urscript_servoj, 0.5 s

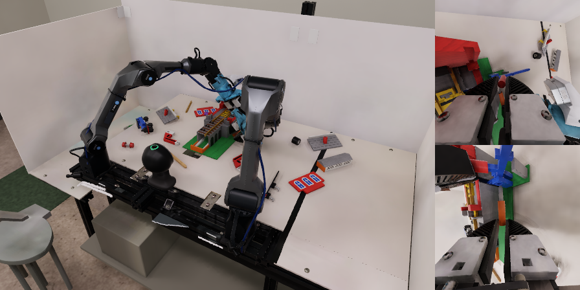R joints 8 107 -55 77 39 -43, 376 -68 184, 30 68 -67, -2 -70 -71, 13. L joints -29 130 -114 -29 53 -1, 463 -59 233, 24 -56 -80, -29 -82 49, 13. Camera -543 -509 840, 71 40 -57, 49 -87 0
servoj([0.1481, 1.8726, -0.9634, 1.3374, 0.6800, -0.7436]) # right
rq_move(220) # right
servoj([-0.4975, 2.2627, -1.9859, -0.5139, 0.9201, -0.0159]) # left
rq_move(221) # left

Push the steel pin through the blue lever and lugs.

servoj([0.1404, 1.8930, -1.0050, 1.3069, 0.6926, -0.7168]) # right
rq_move(255) # right
rq_move(255) # left
